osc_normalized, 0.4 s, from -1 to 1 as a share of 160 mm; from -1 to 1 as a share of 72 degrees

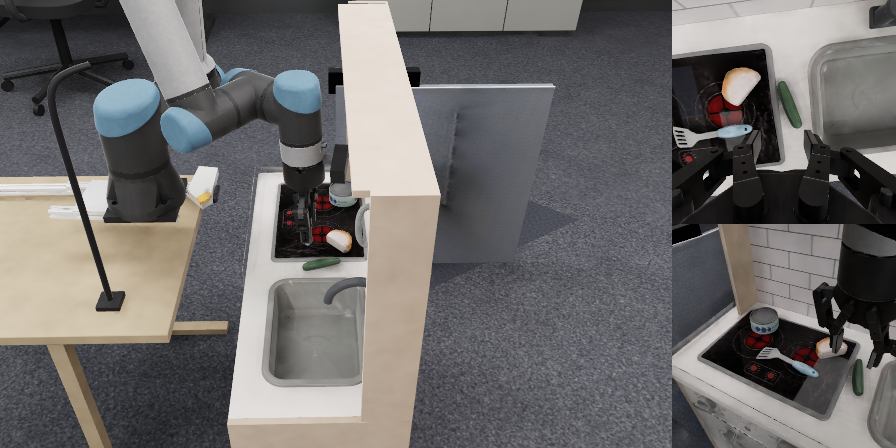R 322 -82 87, 3 -1 -100, -11 -99 0, 46. Camera 358 -1011 805, 1 79 -61, 100 -2 0

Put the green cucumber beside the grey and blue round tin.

[0.005, -0.046, -0.035, -0.011, 0.006, 0.157, -0.08]
